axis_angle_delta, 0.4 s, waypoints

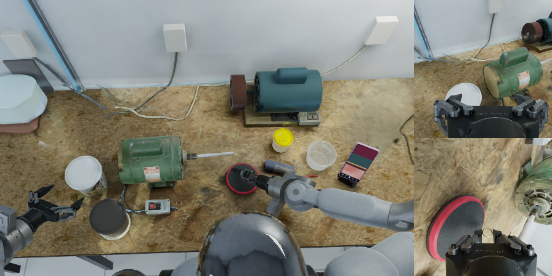R 446 -50 42, 54 63 -55, 9 61 79, 21. L 303 456 280, 74 -30 -60, -39 -92 -1, 102. Camera -41 46 1210, 48 0 -88, -3 -100 -2

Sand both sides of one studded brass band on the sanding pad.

right position: 0.1 0.5 0.7; rotation: -0.53 -0.65 0.55 48.7; gripper: 1.8
